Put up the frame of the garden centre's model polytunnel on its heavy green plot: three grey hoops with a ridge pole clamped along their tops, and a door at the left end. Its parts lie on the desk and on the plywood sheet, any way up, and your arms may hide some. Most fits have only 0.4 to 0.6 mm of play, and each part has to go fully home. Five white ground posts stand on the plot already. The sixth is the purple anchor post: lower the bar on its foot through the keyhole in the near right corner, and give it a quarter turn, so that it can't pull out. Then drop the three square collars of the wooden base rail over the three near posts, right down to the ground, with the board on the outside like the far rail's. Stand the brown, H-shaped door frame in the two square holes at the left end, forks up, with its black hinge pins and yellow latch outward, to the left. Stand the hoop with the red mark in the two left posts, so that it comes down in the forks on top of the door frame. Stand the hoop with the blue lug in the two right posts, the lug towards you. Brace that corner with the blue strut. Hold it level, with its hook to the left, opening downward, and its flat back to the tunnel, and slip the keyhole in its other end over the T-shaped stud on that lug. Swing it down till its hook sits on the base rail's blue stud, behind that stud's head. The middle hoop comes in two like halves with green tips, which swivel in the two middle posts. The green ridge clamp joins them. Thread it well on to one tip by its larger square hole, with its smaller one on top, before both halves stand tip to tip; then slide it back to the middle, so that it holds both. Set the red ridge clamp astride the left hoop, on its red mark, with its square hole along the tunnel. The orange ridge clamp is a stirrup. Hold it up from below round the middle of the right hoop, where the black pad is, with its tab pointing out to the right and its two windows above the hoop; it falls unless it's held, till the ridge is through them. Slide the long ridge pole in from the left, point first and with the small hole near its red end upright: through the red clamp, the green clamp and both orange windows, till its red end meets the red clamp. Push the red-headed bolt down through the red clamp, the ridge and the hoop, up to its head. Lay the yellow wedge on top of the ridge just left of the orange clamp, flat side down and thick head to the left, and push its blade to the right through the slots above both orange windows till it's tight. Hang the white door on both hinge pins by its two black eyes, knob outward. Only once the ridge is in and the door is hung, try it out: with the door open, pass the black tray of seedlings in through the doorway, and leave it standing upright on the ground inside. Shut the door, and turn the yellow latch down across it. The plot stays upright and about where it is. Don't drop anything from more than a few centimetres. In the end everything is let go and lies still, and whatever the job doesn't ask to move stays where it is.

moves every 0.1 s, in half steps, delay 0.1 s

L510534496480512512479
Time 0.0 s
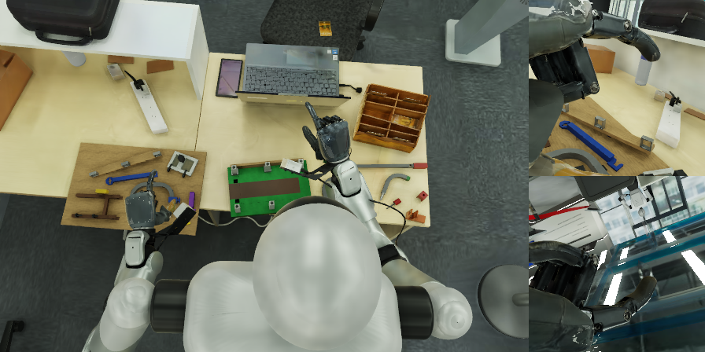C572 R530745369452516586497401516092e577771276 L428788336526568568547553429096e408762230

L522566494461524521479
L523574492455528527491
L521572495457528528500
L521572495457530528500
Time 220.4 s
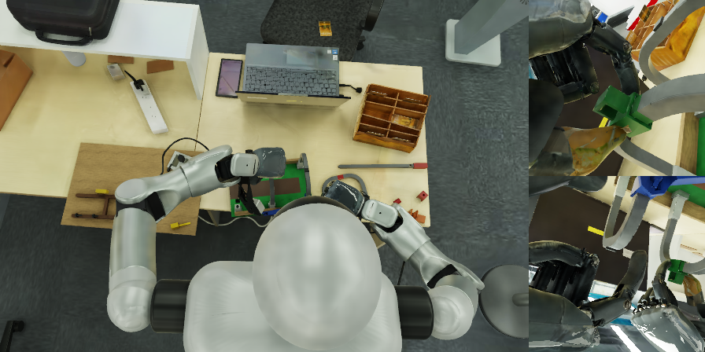C572 R541797328447575541424437517055e619767263 L506794352494588547401500487017e425741312

L498502493
hold
hold
hold
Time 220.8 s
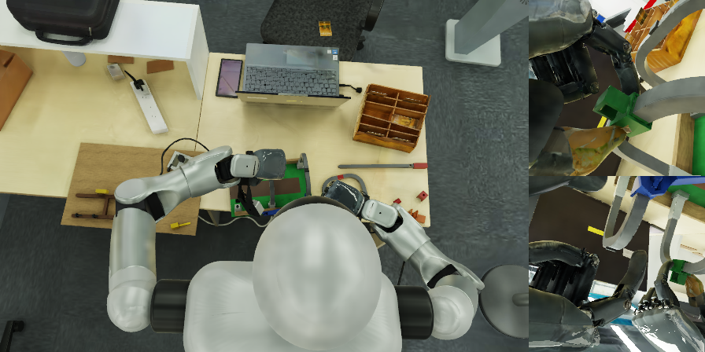C572 R541797328447575541424437517055e619767263 L506794351494588546401499488017e425741312

hold
L500500500502500501507
hold
hold
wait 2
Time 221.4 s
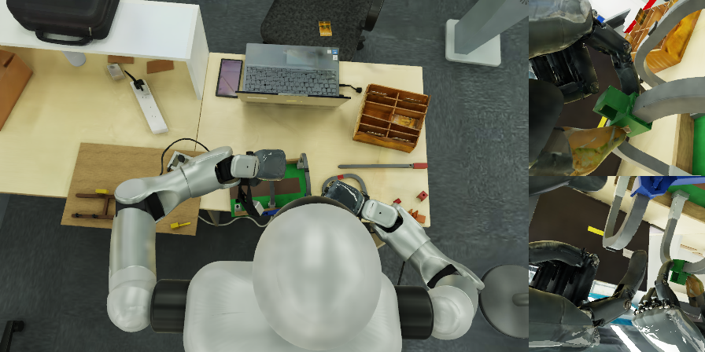C572 R541797328447575541424437517055e619767263 L506794351494588547401499488017e425741312

L499500502500500500514
hold
L500500500500500500493
L500500500500500500490
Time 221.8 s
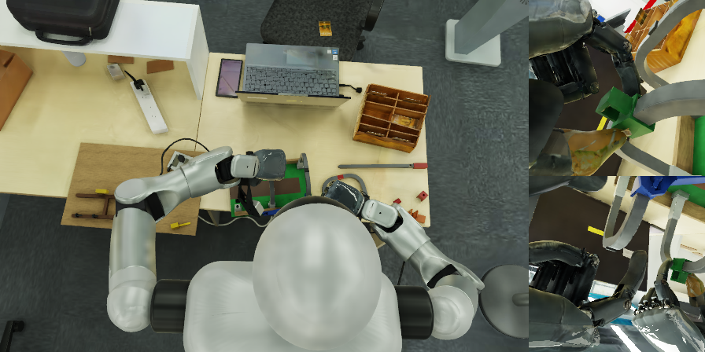C572 R541797328447575541424437517055e619767263 L506794351494588547401499488021e425741312

L500500500500500500495
hold
hold
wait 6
L500500500500500500528
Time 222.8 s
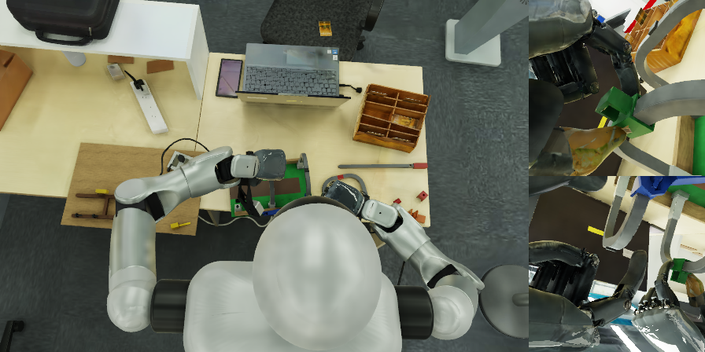C572 R541797328447575541424437517055e619767263 L506794351494588547401499488018e425741312

L500500500500500500528
L500500500500500500515
hold
hold
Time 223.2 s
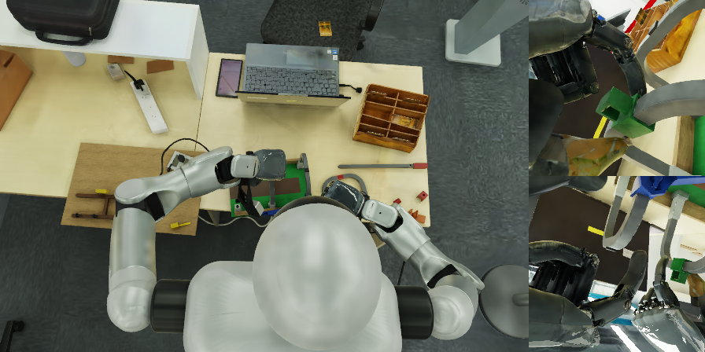C572 R541797328447575541424437517055e619767263 L506794351494588547401499488036e425741312

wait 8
L500476500
L500452500
L472428495501492498488
L442416490501482498488
L401442484500472500494
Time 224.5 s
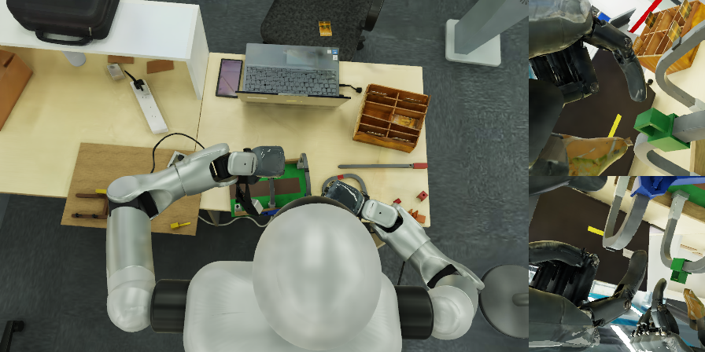C572 R541797328447575541424437517055e619767263 L503784349492588546401499485032e420738312

L379468480500466500500
L367496473499462502500
L367506471499462502500
L366514468497462501500
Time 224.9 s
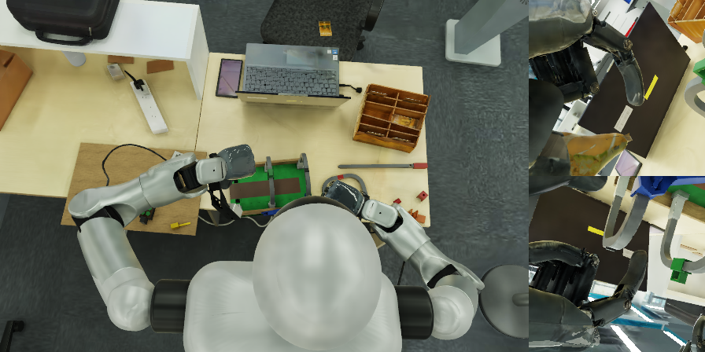C572 R541797328447575541424437517055e619767263 L481777346482588545408501462029e401736303

L366518468497462501500
L367524467497462503500
L370528465497462503500
L370532465497464501500
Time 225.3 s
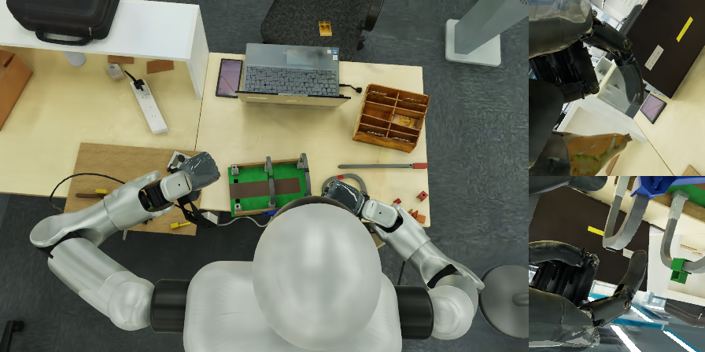C572 R541797328447575541424437517055e619767263 L456779340472588539421502439029e384733286

L370536465495464502500
L368540463495462502500
L370540464497464503500
L370544464497464503500
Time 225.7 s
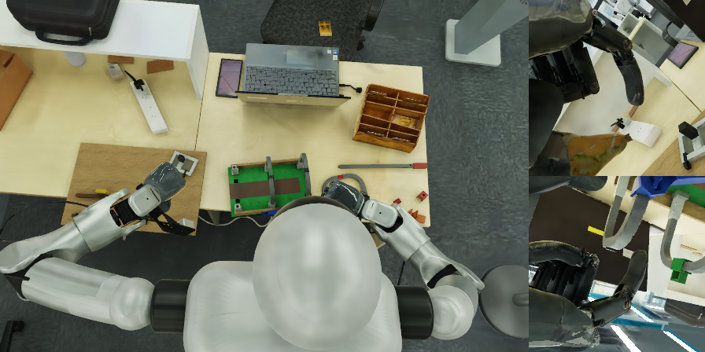C572 R541797328447575541424437517055e619767263 L431785335464589530439502421029e374724271

L373546467497464503500
L374550465497464503500
L378552465497466503500
L382556466495466502500
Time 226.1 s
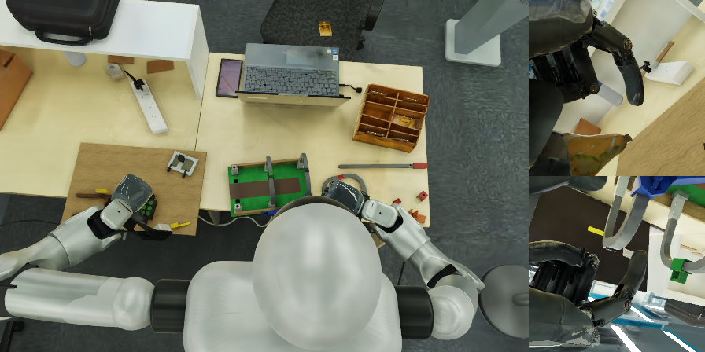C572 R541797328447575541424437517056e619767263 L407793329458589520461502408029e370715263

L384560467496466500500
L391566470497468501500
L400570471497470501500
L423584476498476499500
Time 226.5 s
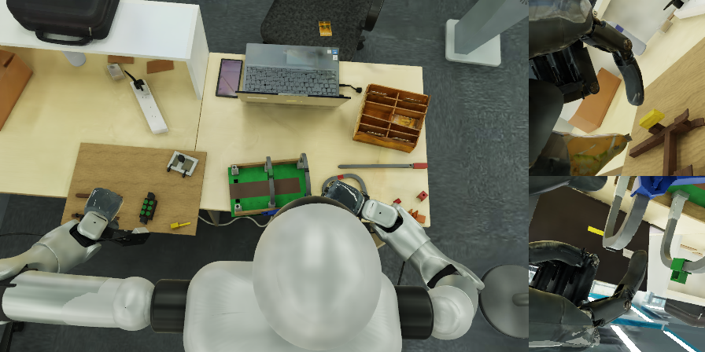C572 R541797328447575541424437517056e619767263 L384805324454588509483501401029e370715261

L439594480498480499500
L475564486498490499500
L502526494e507526492
L506504500
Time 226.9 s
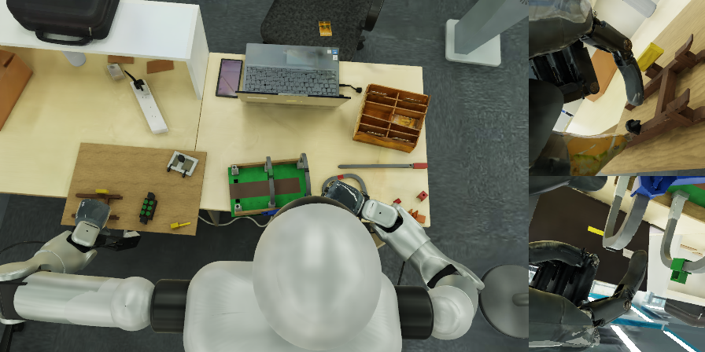C572 R541797328447575541424437517056e619767263 L373818322453588503494501400029e372724261

L504506491
L503506493
L503502497
hold
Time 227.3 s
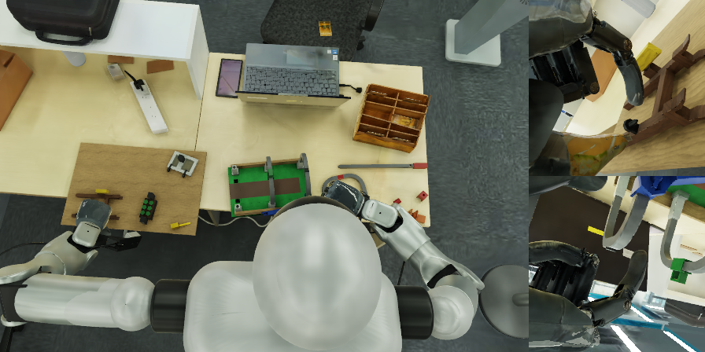C572 R541797328447575541424437517056e619767263 L373819321453588503494500400029e372725261

hold
hold
hold
L510508506
L521512513
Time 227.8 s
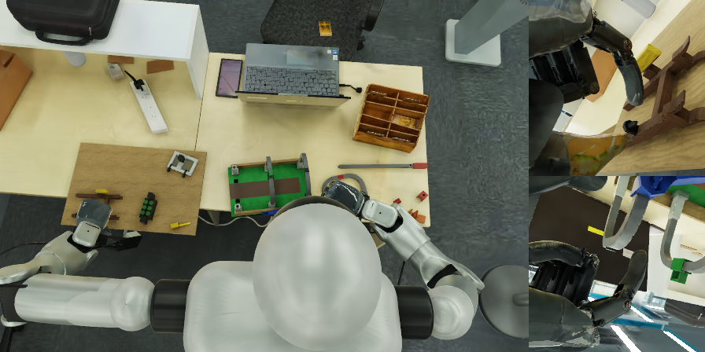C572 R541797328447575541424437517056e619767263 L374819321453588503494500400029e372725261

L524512516
L518508516500498500500
L515508512
L507504509
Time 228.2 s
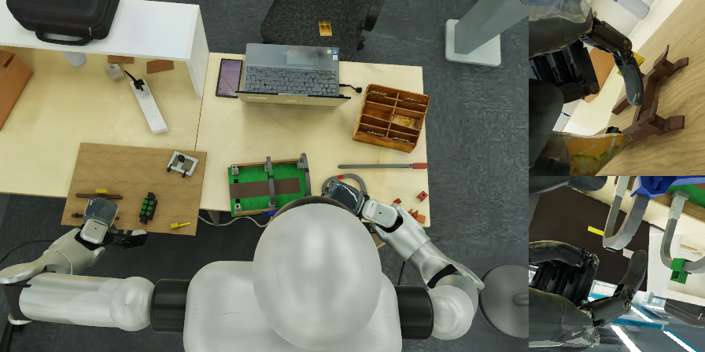C572 R541797328447575541424437517056e619767263 L378821323453588502494499400029e373728261

L502506505
L498508506
L500510506
L500510504
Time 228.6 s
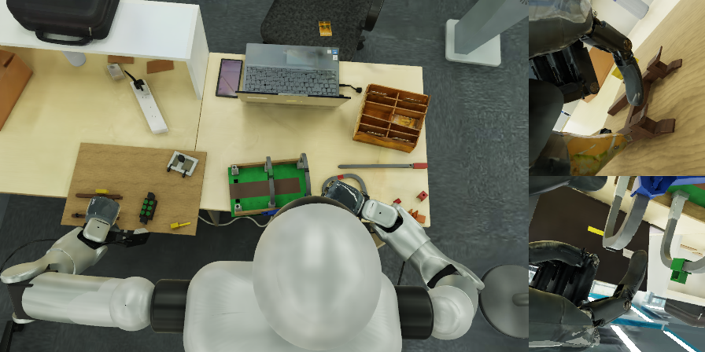C572 R541797328447575541424437517056e619767263 L378823324453588502495499400029e374730262

L500512504
L500508504
hold
hold
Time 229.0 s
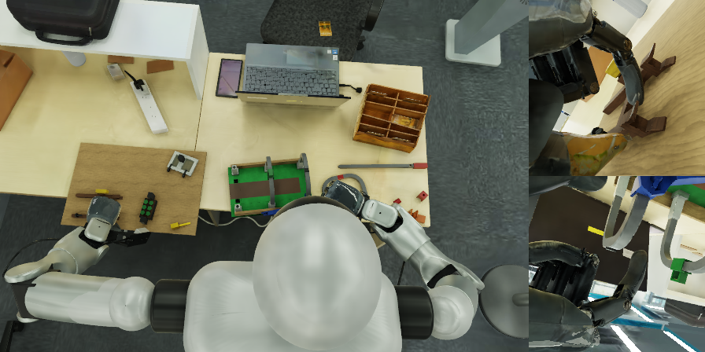C572 R541797328447575541424437517056e619767263 L378824325453588502495499400029e375732262

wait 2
L498504499
L496508499
L496510500
L496510500
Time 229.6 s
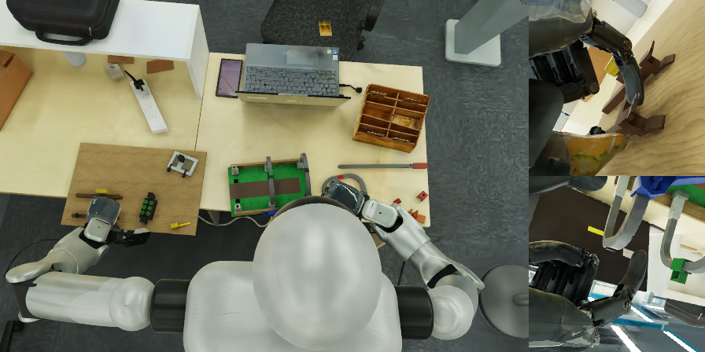C572 R541797328447575541424437517056e619767263 L378825325453588502495499400029e375733262

L498506499500498500495
L500504500500498500495
L500504500500500500495
L500504500
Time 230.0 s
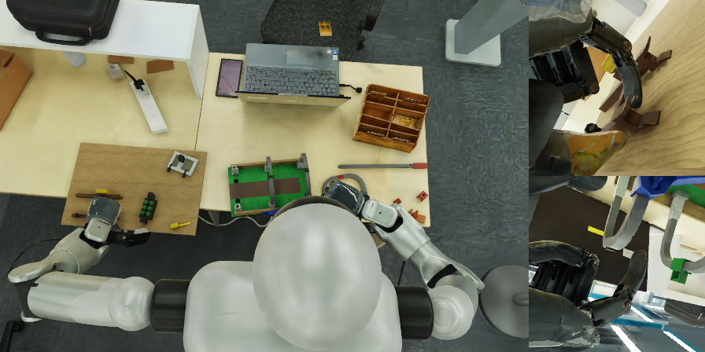C572 R541797328447575541424437517056e619767263 L377826325453588502495499400024e376734263

L500504500
L500504500
hold
hold
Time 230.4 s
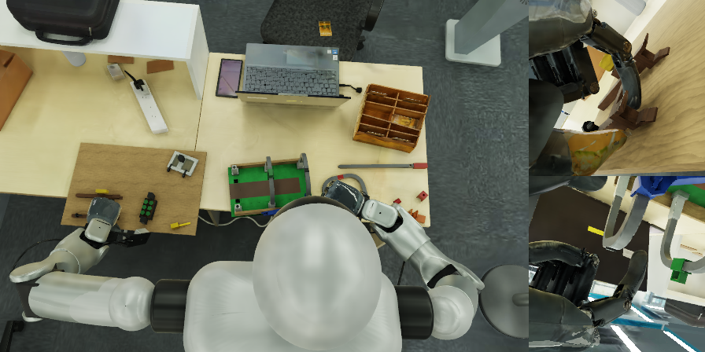C572 R541797328447575541424437517056e619767263 L377827325453588502495499400022e376734263

hold
hold
L500500500500500500494
L500500500500500500494
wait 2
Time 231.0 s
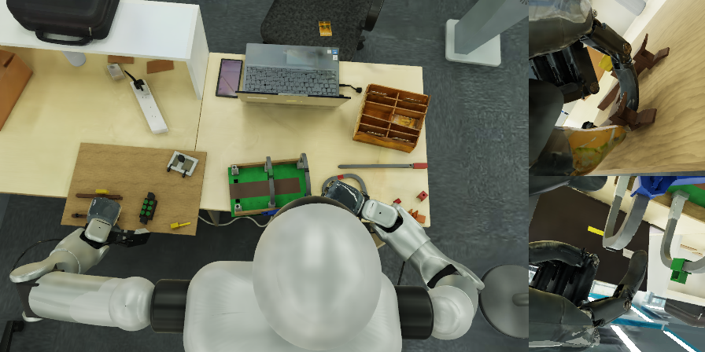C572 R541797328447575541424437517056e619767263 L377827325453588502495499400015e376734263

hold
hold
L500500500500500500486
L500500500500500500486
L500500500500500500493
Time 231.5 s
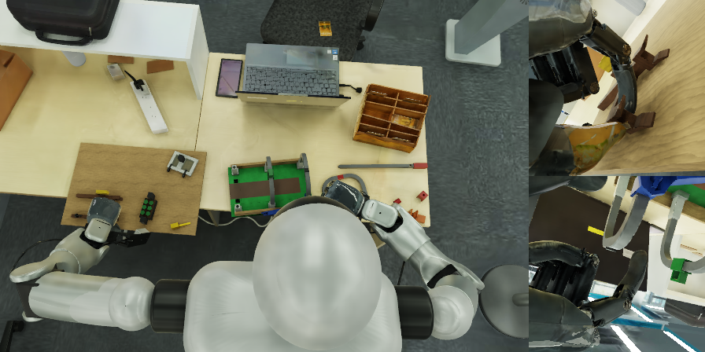C572 R541797328447575541424437517056e619767262 L377827325453588502495499400010e376734263

L500500500500500500493
L500500500500500500493
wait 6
R478496496499504502500 L504474501501500498493
R455492489499508504500 L510446502500500496493
R440494483498506506500 L538420507500496483493
R442502483496506505500e475510503 L567408509501496470493
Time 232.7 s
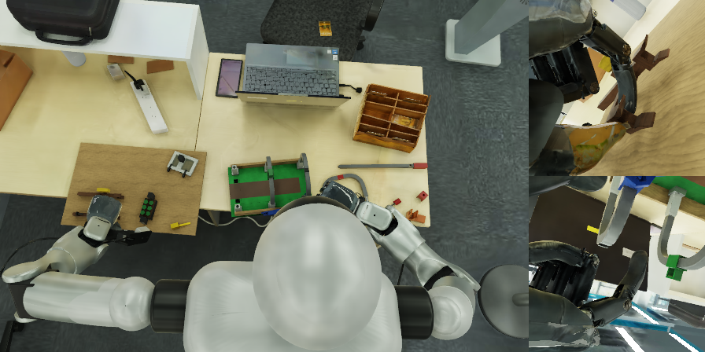C572 R536796327448575542425437520056e616769262 L381821325458591501495499400010e374729262

R444508484497508503500e476510506 L586406511500498461493
R444508484499506502500 L588410511500498461493
R442510483499506504500 L594416513501496460493
R440514483496508505500 L599418516502496458493
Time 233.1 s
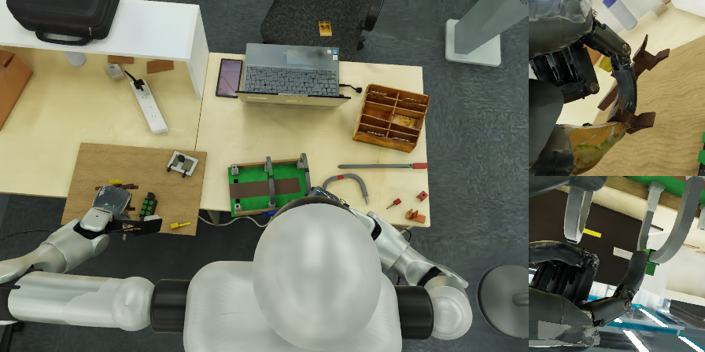C572 R525798324449574544428436524056e610771262 L399803327484599500499500400010e370718262

R438518482496508505500 L606426516501496455493
R438518482496508505500e463508513 L610432516501496453493
R440520483496508505500e467504519 L616444516502496451493
R442518488499506504500 L624454517504496448493
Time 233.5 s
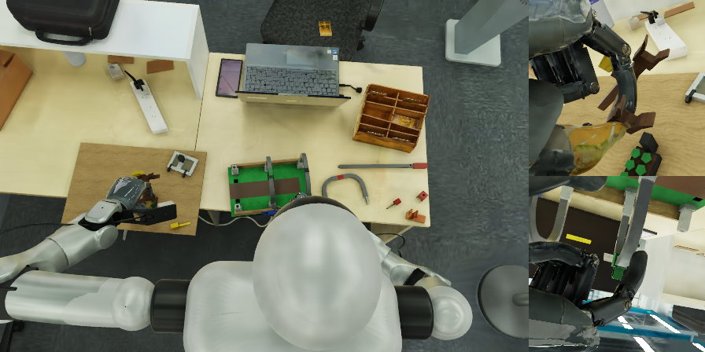C572 R514802321450574545431434531056e601774261 L421789330517599501502500400010e370717262

R442518488499508504500 L631470517502496445493
R444518484497508503500 L635480517501496444493
R445522482497506503500e460500519 L637496518501496442493
R448522486499506504500e462496526 L637506518501496442493
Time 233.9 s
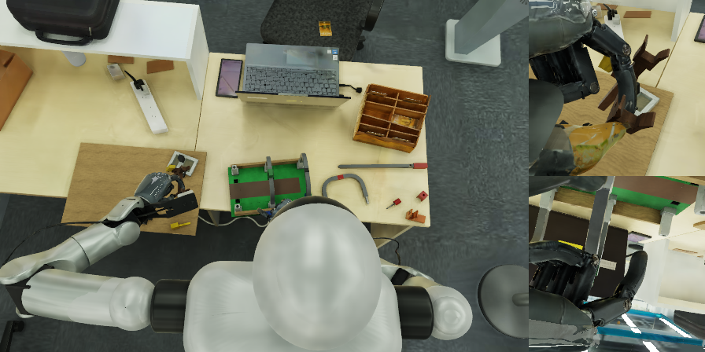C572 R503806318451573547435433536056e592776262 L446784334552585503506500400010e376731265

R452522490499506502500 L639520514499496442493
R451522489499506504500 L639528514499496442493
R451528487499506504500 L610544509498496456493
R452536485497506503500e438494510 L581552506497498469493e593580487
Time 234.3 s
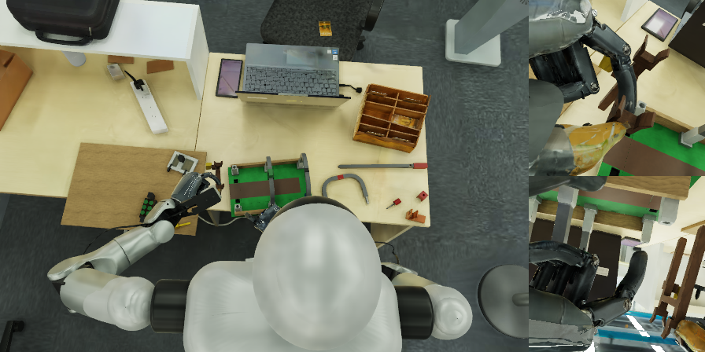C572 R493811316452573549438432539056e583775265 L471789338580560506509499400010e391753267

R470522490e463494511 L542532504498498482493e557546486
R490504498 L519512495497498492493
L503500497
hold
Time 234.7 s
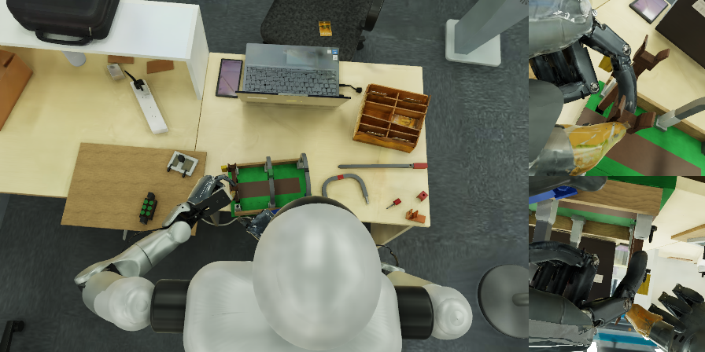C572 R488815314452573549439432541056e577775266 L479794338586551506509497400010e401761266

hold
hold
L499500502498502499493
L499498502
L499498504
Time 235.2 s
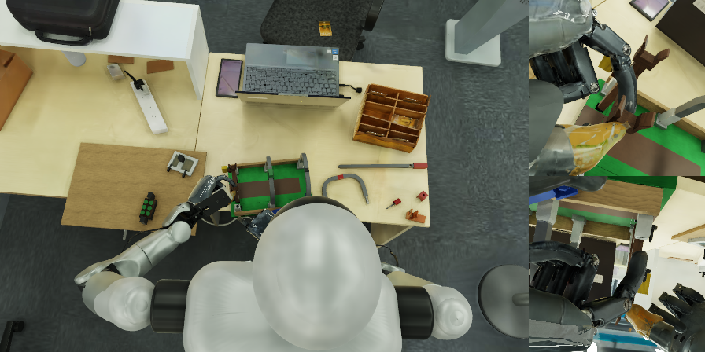C572 R488815314452573549439432541056e577775265 L479794338586551506509496400010e401761266

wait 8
L500502500
hold
hold
hold
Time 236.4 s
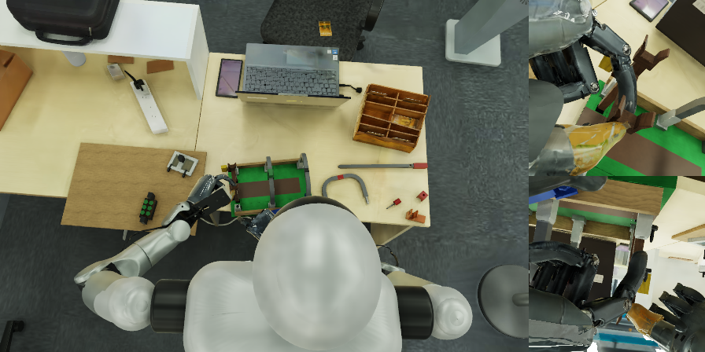C572 R488815314452573549439432541056e577775265 L479794338586551505509496400010e401761266

hold
L503500499498502499493
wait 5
L501504498
L501506498
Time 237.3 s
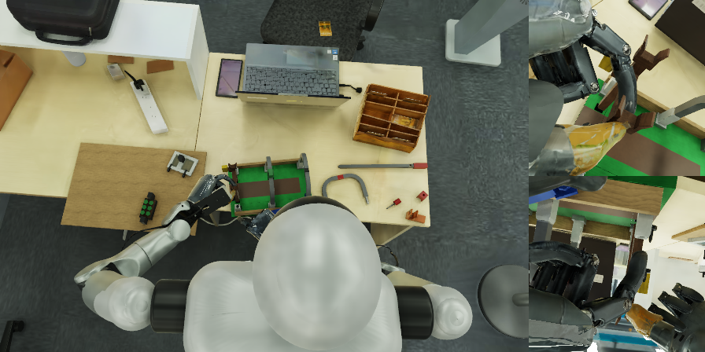C572 R488815314452573549439432541056e577775265 L479794338586551504508495400010e401761266

L500506500
L503506499
L503508499
L503508499
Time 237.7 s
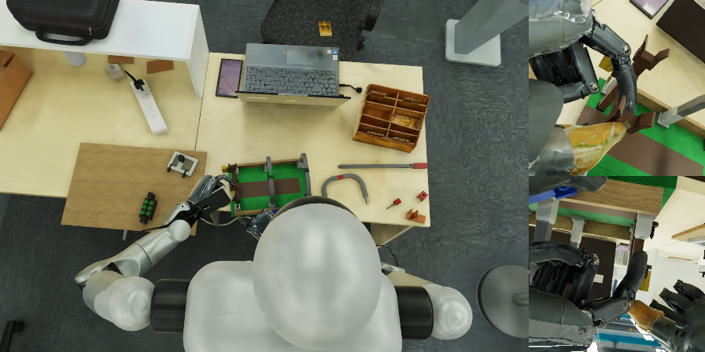C572 R488815314452573549439432541056e577775265 L479795338586551504508495400010e401761266

L500508500
L501510498
L503508499e511508489
L502510501e513510490
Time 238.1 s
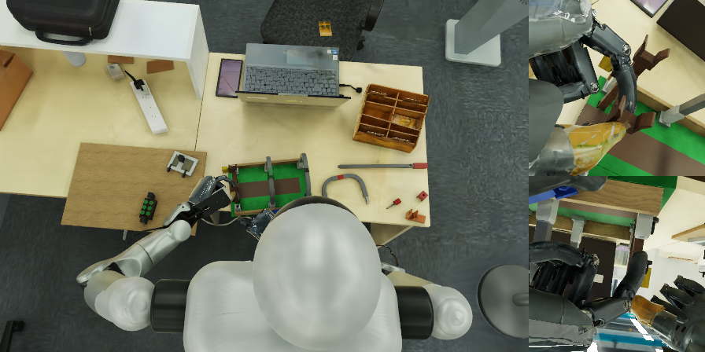C572 R488815314452573549439432541056e577775265 L479797338586551504507496400010e402762266

L499514497497498501493
L499516497
L501510498
L501504498
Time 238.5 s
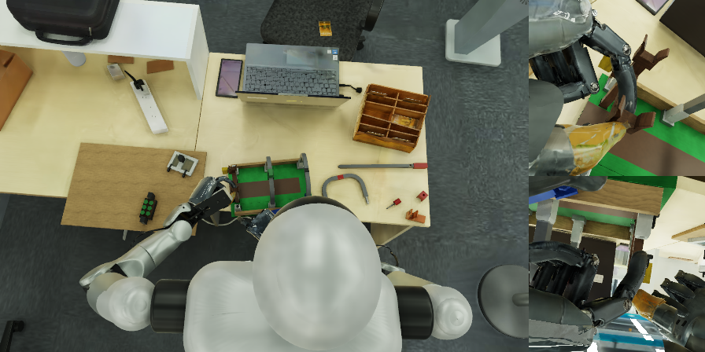C572 R488815314452573549439432541056e577775265 L479799338586551505508495400010e404763265

hold
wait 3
L501502498500500500529
L501502498500500500529
L501502498498500499519
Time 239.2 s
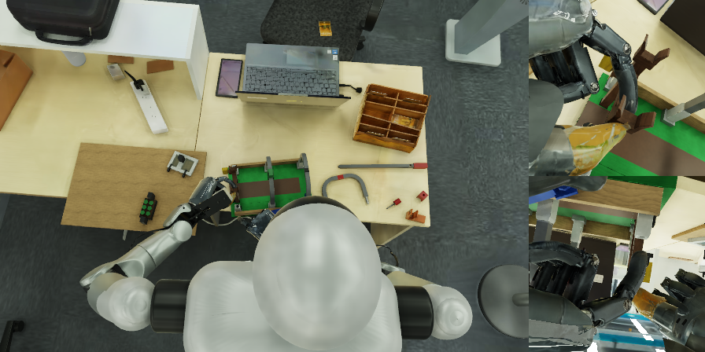C572 R488815314452573549439432541056e577775265 L479799338586551504508495400020e404763265

L500500500500500500505
hold
hold
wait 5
R549482496492514503470 L497500501
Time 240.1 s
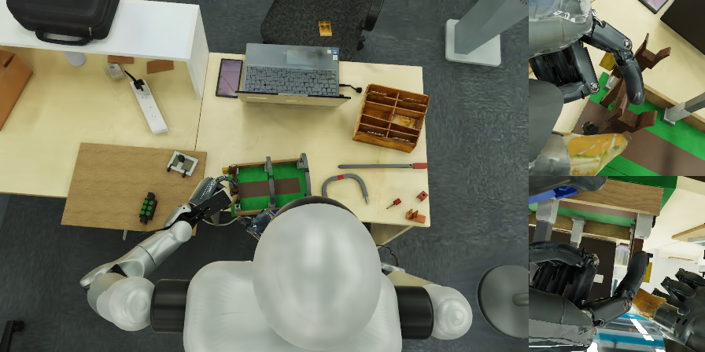C572 R488815314452573549439432541056e579775265 L479799338586551504508495400030e404763265

R601462490482528508470 L496500500
R630462487476536508487 L494500500
R629464489476536508500 L491498501
R629470495475538509500 L491498501
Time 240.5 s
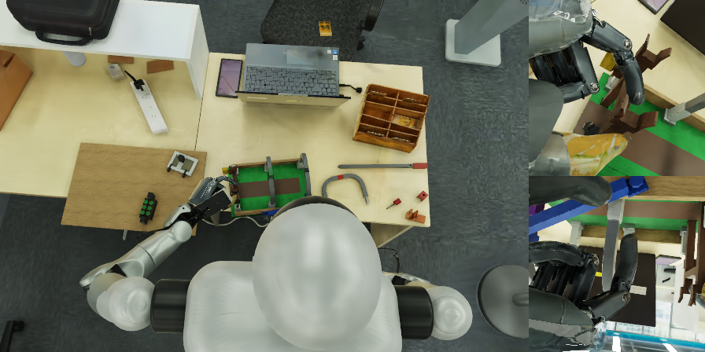C572 R508807313458577548453436561028e594776256 L478799338586551504508495400030e404763265

R631474500472540510500e564488414 L492498499
R632482509470544510500e544486410 L492500499
R630492515468548511500 L492500499
R623506532468548511500 L491498501
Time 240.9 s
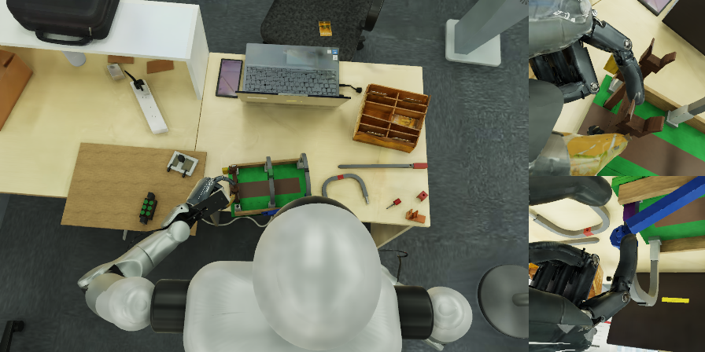C572 R534802315466584543480449583028e606774242 L477799338586551505508495400030e403763265

R619514543468548511500e493496463 L491498501
R608530558468550511500e462510476 L489498500
R593544565467552513500 L490498498
R580558579466550510500 L488500497
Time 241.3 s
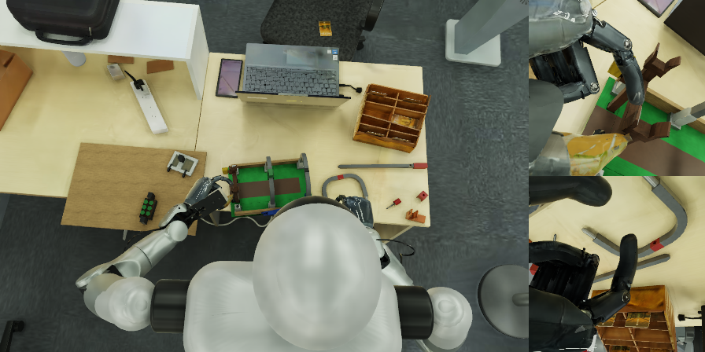C572 R557807325473590533515470594028e605774237 L475799338586551505508495400030e402762264

R572564589468550511500e401524555 L487500499
R552558581474542511500e405516561 L487500499
R535552568481532510500 L487498499
R523542556484524507500 L486498499
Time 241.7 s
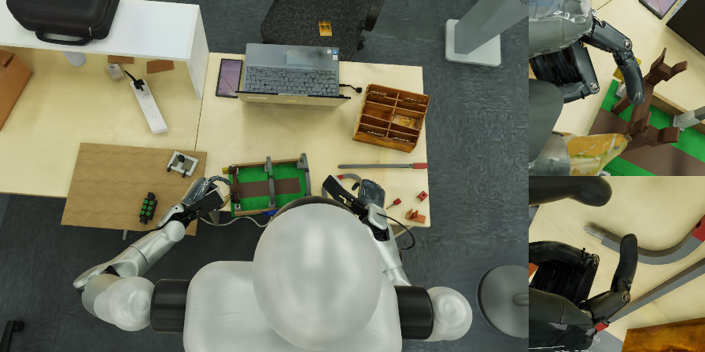C572 R571819341475594521546492588028e589777247 L473799338586551505508495400030e400761264

R518538548487520506500e450496560 L486498499
R506520528492512503500e463496533 L492500499
R498506510
hold
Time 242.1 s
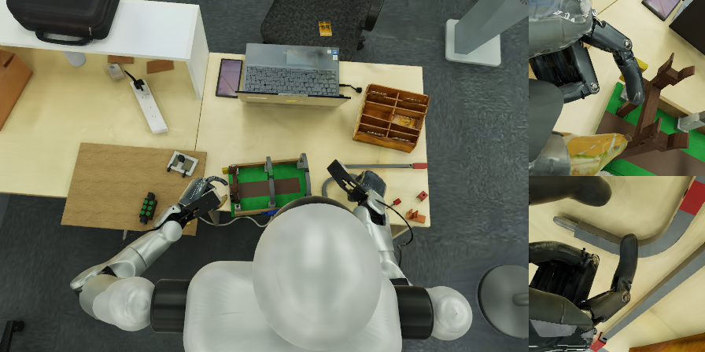C572 R574825349474595518556500583028e582777256 L472798338586551505508495400030e399761263

R501504498
R499504497
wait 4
R509502514
R518502526
R520498532
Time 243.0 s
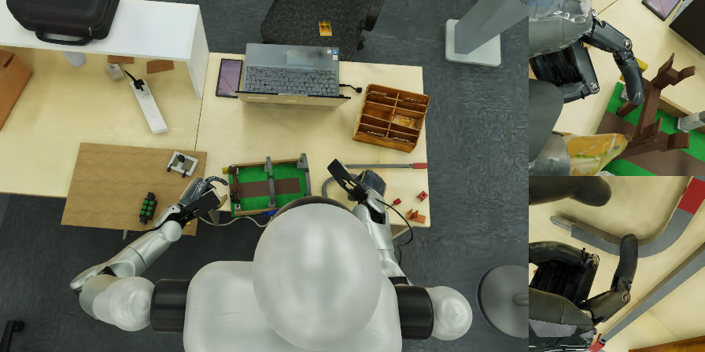C572 R575826350475595517556500583028e582777258 L471798338586551505508495400030e399760263

R516498526e482494523
R509500514e473496513
R500502511
R504504512
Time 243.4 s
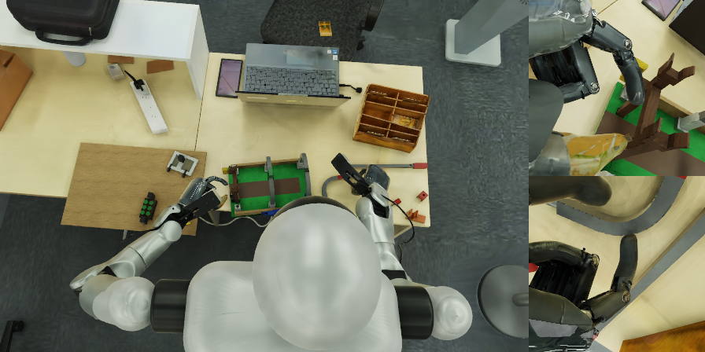C572 R578826354475595517556500583028e580776262 L472798338586551505508495400030e399760263

R507502516499500502500
R507502516
R507502514e490496515
R507502514e489496513
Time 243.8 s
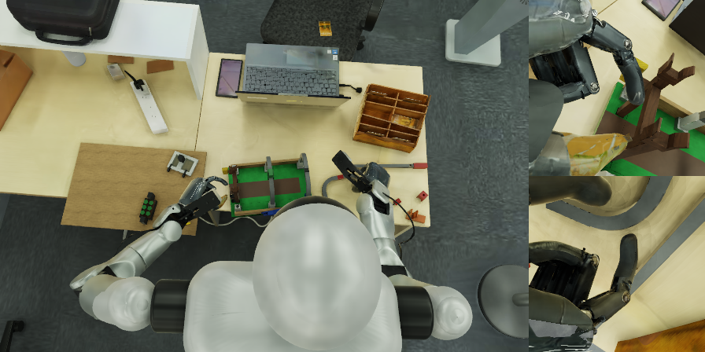C572 R579827356474595516556501583028e580775265 L472798338586551505508495400030e399760263

R501502509
hold
hold
hold
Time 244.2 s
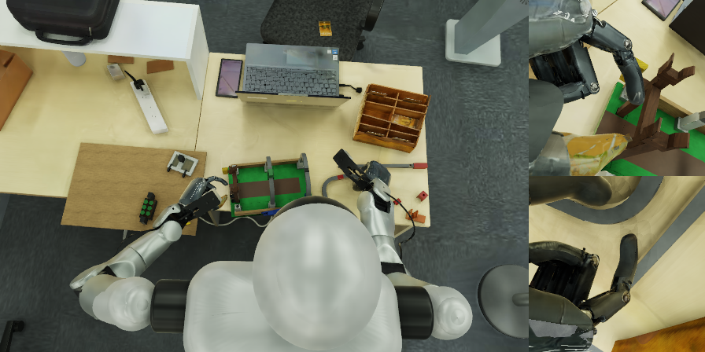C572 R579827358474595516557501582028e579775267 L472798338586551505508495400030e399760263

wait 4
R500504500
R497508501
R497510501
R497508503
R497506501
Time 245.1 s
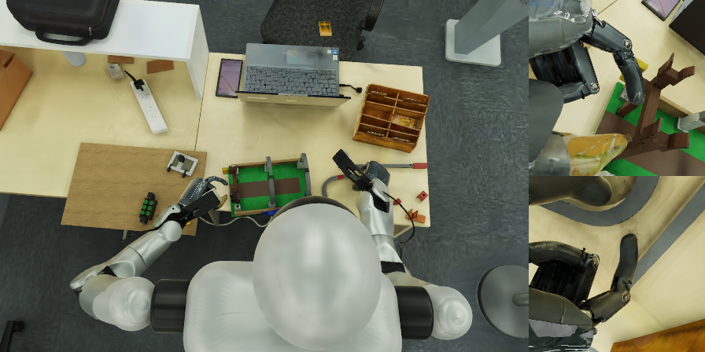C572 R579829358474595517557501582028e579775267 L472798338586551505508495400030e399760263

R497504501
R498504499502500501494
R500504500502500501494
R501506498
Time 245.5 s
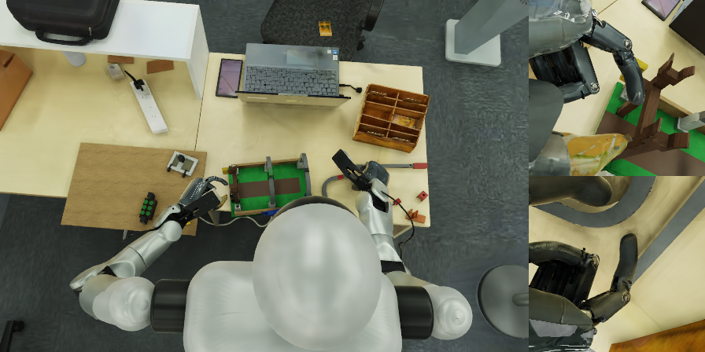C572 R579829358474595518557500582027e579774268 L472798338586551505508495400030e399760263

R501506498
R500504500
R500504500
R501504498
